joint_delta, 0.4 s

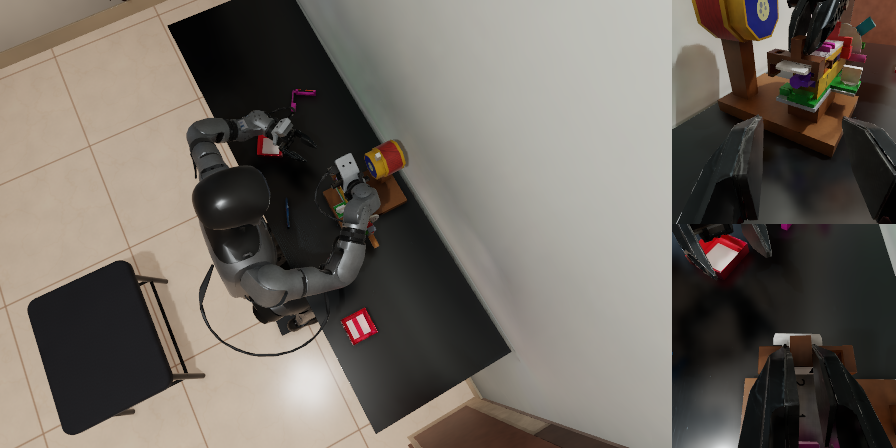R joints -71 -19 42 16 25 40 53, 306 101 140, -2 80 -60, 100 4 2, 12. L joints -3 75 -31 17 -73 -40 -58, 252 200 121, 54 -84 -9, -84 -54 0, 47. Camera 87 -322 1257, 12 25 -96, 90 -44 0

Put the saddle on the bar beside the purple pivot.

R509492497494502496504488 L500500500500500500500501
